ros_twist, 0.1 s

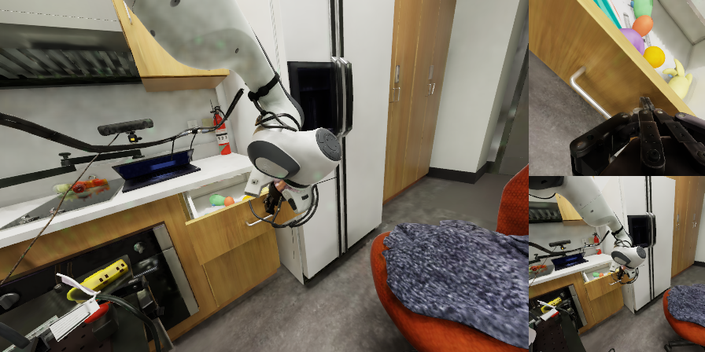R 600 34 82, 16 77 -62, 78 28 56, 0. Camera 252 -374 355, 62 72 -31, 71 -69 -16

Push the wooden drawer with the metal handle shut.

twist: {linear: {x: -0.058, y: -0.071, z: 0.017}, angular: {x: 0.00, y: 0.00, z: 0.10}}
gripper: {position: 0.000}
